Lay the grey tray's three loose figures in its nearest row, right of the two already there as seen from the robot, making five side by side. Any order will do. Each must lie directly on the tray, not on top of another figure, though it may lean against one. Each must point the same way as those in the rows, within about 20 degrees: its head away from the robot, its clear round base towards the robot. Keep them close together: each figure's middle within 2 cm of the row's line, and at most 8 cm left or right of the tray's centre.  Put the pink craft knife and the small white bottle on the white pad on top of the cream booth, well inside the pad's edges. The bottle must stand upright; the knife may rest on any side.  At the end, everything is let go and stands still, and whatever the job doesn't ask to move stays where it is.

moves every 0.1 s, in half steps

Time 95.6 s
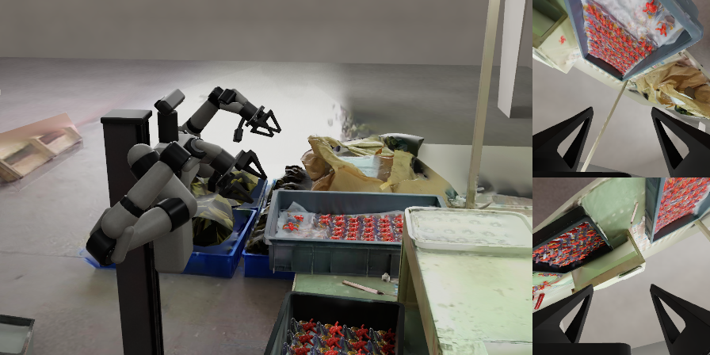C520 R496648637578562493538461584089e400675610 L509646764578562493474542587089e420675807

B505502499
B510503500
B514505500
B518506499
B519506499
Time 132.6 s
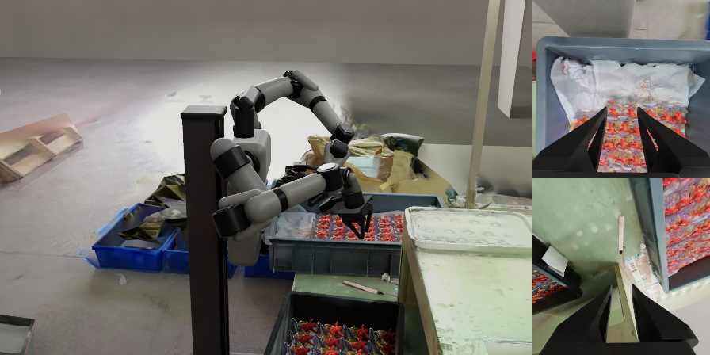C520 R570691659530595502550482584030e479659613 L536697733456590503506500600046e524612800

R521564510502498516500
R521568510501498510500
R519572506501500508500
R517572506e530478497
R517572504e530476495
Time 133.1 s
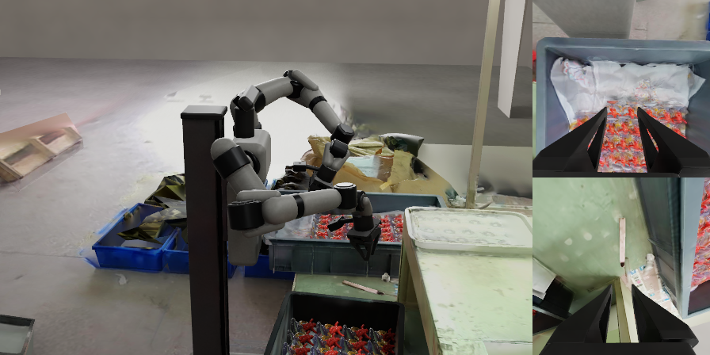C520 R575709660520598504553486584030e488655612 L536697733456590503506500600046e524612800

R517552506
R519522504
R510530501
R506540499
R506540501e522480502
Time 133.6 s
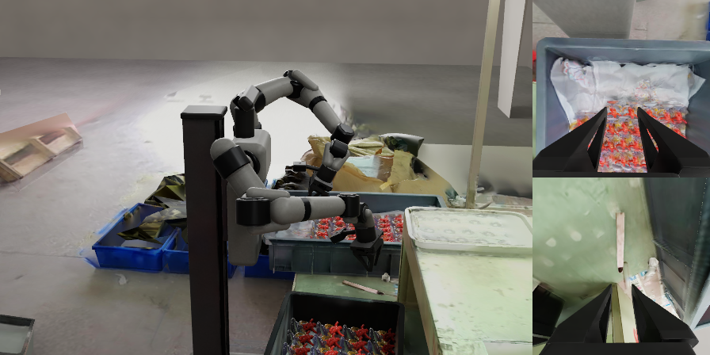C520 R578719661522598503551486585030e492653613 L536697733456590503506500600046e524612800

R504530502e522476502
R508514501
R512504503
R508512501
R506512501
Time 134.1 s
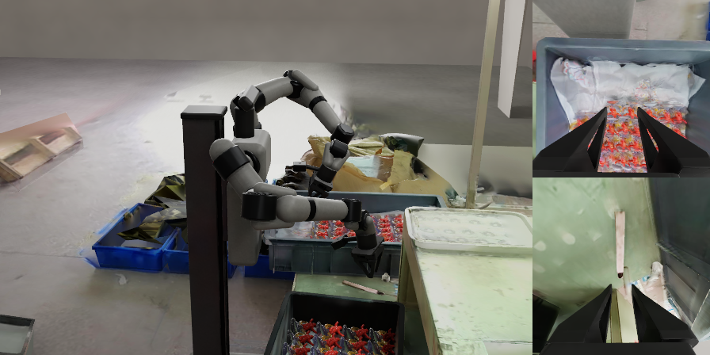C520 R579725662521598504551486585030e496649613 L536697733456590503506500600046e524612800

R504516500e516482502
R504516498e516478502
R506504499
R506494503
R502498502
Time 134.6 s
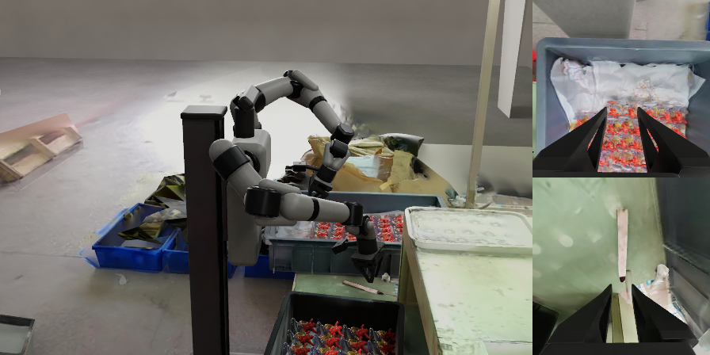C520 R579728661520598504552486584030e499647614 L536697733456590503506500600046e524612800

R502498502
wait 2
R504514502
R504526504
R502532504
R500530500e525486508
R502524500e525480508
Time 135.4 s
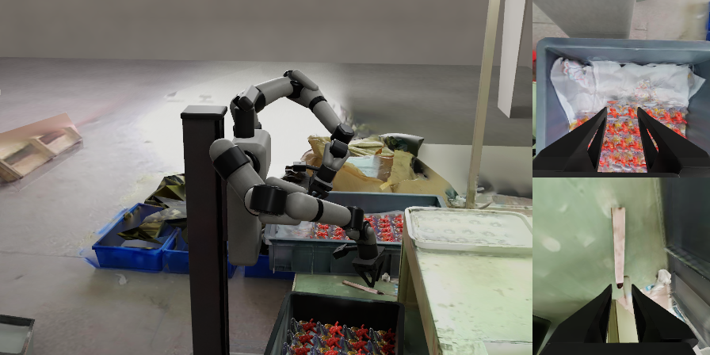C520 R580733662521598504552486584030e502646615 L536697733456590503506500600046e524612800

R502518498
R502508500
R502510500
R504512500e519482508
R502518498e523480510
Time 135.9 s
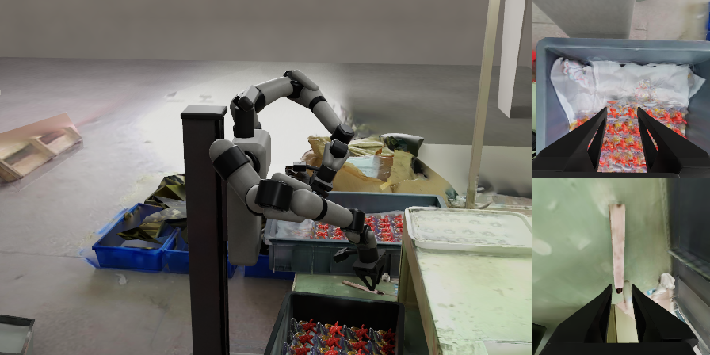C520 R580736663521598504551485585030e506643616 L536697733456590503506500600046e524612800

R500512496
R504502500500500500495
R502500498500502500495
R502500498500502500490
R500500498500500500490
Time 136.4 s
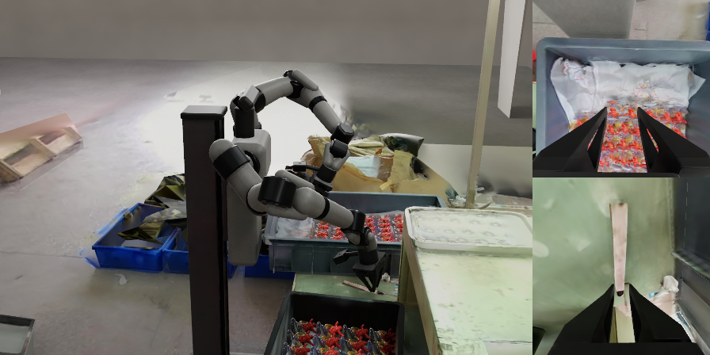C520 R581737663521598504551486585020e507642617 L536697733456590503506500600046e524612800

R500502498500500502490
R500502500500500502491
R500500500500500500493
R498500502500500500493
R500500500500500500495
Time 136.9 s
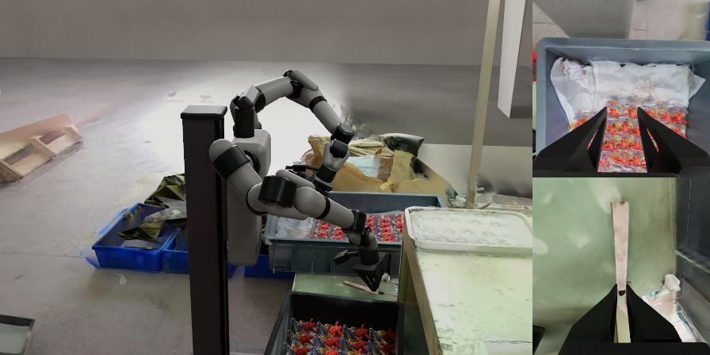C520 R581737662521598503551486585013e508642617 L536697733456590503506500600046e524612800

R498500500500500500495
R500500500500500500505
hold
hold
hold
R486452501
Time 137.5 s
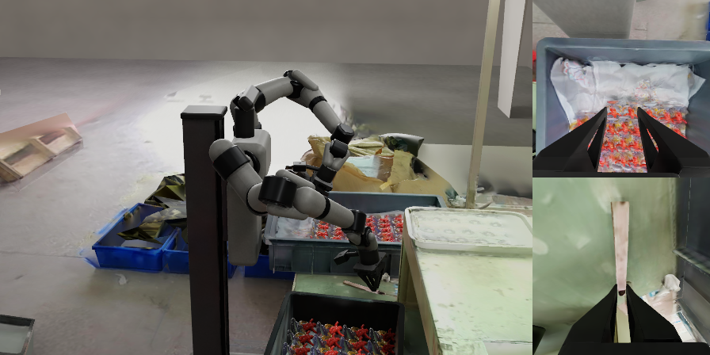C520 R580736662521598503551487585013e506642616 L536697733456590503506500600046e524612800

R474406503
R476374504
R482370500e411550473
R480374498e424570481
R481376494
